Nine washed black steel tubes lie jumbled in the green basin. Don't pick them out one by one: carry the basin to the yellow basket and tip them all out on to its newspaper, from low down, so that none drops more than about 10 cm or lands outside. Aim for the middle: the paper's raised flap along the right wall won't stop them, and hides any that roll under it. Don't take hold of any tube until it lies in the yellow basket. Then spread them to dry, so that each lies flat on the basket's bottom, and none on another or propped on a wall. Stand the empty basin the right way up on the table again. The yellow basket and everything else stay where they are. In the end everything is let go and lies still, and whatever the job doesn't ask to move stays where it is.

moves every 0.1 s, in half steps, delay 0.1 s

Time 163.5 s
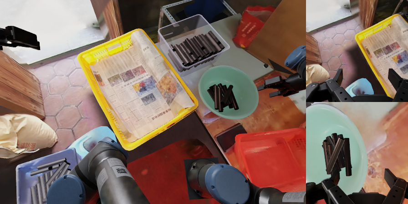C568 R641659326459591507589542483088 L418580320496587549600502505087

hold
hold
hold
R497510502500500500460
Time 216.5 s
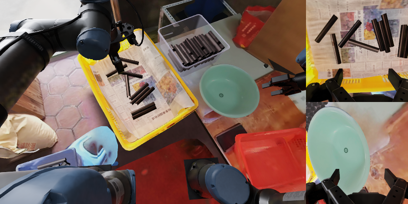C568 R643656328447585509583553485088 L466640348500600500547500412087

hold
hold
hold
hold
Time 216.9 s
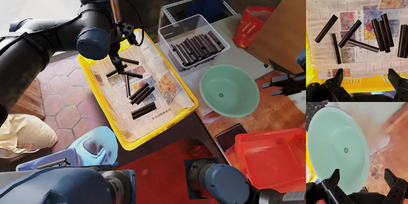C568 R643656328447585509583553485088 L466640348500600500547500412087

hold
hold
hold
hold
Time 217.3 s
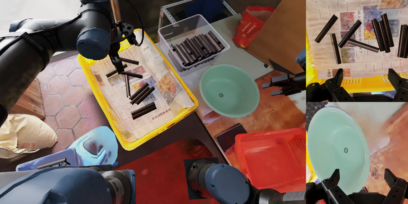C568 R643656328447585509583553485088 L466640348500600500547500412087

done
